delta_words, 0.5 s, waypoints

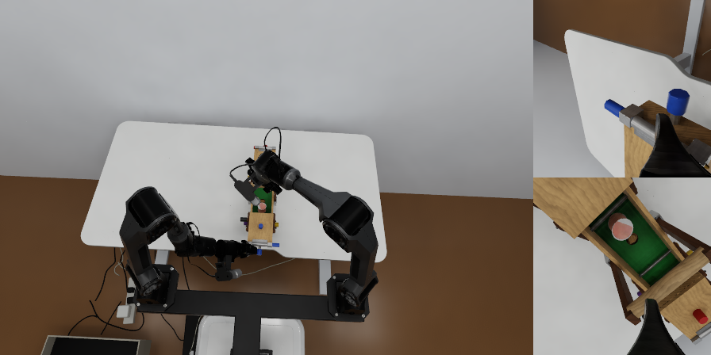R 8 921 466, -3 98 21, -70 -17 69, 47. L -33 1033 263, 71 69 12, -70 71 6, 38. Camera 1200, 2 89 46, 100 -2 0

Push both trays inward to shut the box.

R right 5 up 11 away 70 cw 47 tipleft 14 open 32 L up 1 tipaway 0 close 1
